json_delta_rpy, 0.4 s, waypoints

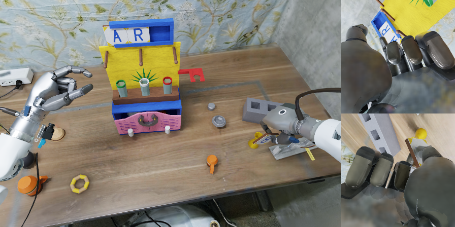R 395 -370 155, 7 -28 -96, -100 -3 -6, 6, tips -47 -152 231, -46 -166 231, -22 -139 139, -2 -145 133, 13 -153 127. L 544 153 371, 3 -100 -7, 100 3 0, 29, tips -53 150 218, -53 191 218, -21 150 135, -3 156 125, 14 163 110. Camera 108 26 793, 57 -12 -82, -20 -98 0

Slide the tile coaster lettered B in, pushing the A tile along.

{"right": {"position": {"x": 3.9, "y": 104.7, "z": 36.4}, "rotation": {"roll": 28.4, "pitch": -1.9, "yaw": -1.9}, "grip": 0.00, "thumb": {"thumb_x": -0.2, "thumb_y": 0.4, "thumb_z": 0.2}, "index": {"index_x": 0.0, "index_y": -0.1, "index_z": 0.1}}, "left": {"position": {"x": -45.9, "y": -19.5, "z": -35.7}, "rotation": {"roll": -9.2, "pitch": -1.5, "yaw": -2.5}, "grip": 0.34, "thumb": {"thumb_x": 0.1, "thumb_y": 0.2, "thumb_z": 0.0}, "index": {"index_x": 0.1, "index_y": -0.2, "index_z": -0.1}, "ring": {"ring_x": 0.0, "ring_y": 0.0, "ring_z": 0.1}}}
